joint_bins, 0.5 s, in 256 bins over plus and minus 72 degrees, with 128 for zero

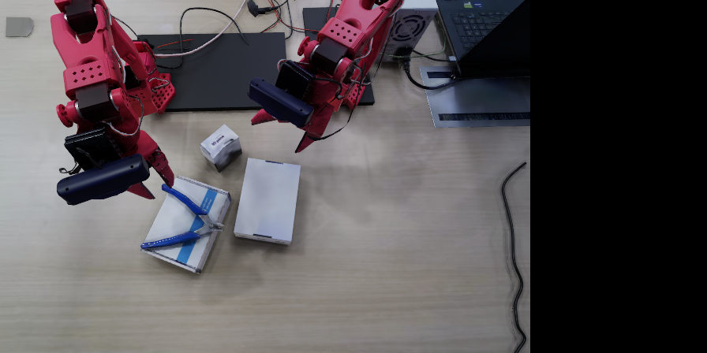R joints -19 -9 8 73 114, 210 -118 100, 29 8 -95, 63 -76 13, 26. L joints 38 -36 41 66 -76, 133 80 81, 26 -18 -95, 46 89 -4, 76. Camera 347 28 511, -34 2 -94, 3 100 1

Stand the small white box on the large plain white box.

133 118 136 130 128 57 148 160 96 131 131 145
